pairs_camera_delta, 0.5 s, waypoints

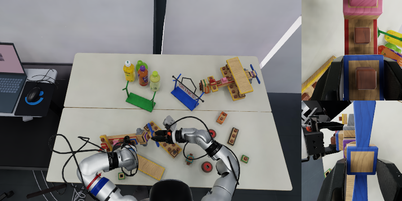R 16 159 894, -92 7 40, 33 -46 83, 31. L -107 187 937, -16 -33 93, -34 -87 -36, 31. Camera 1048, -2 -44 -90

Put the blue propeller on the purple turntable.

R: position x=-2 y=+5 z=-4 rotation rx=+1.2 ry=-0.2 rz=+1.9 grip=-15 | L: grip=-15
